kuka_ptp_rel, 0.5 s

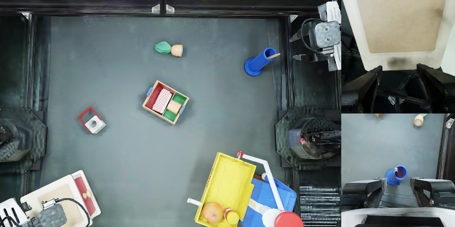R joints -85 -25 32 30 79 -104, 231 -344 217, 5 49 -87, 96 21 17, 36. L joints -52 -17 33 -4 74 -78, -209 335 143, -1 7 -100, -90 -43 -2, 54. Camera -7 3 835, 11 -4 -99, -1 -100 4

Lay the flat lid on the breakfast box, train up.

R: PTP_REL {A1 0.24, A2 0.47, A3 0.98, A4 0.29, A5 -0.93, A6 -0.94}
R: GRIP(35.2)
L: PTP_REL {A1 0.00, A2 0.05, A3 -0.03, A4 -0.02, A5 -0.02, A6 0.00}
L: GRIP(55.0)
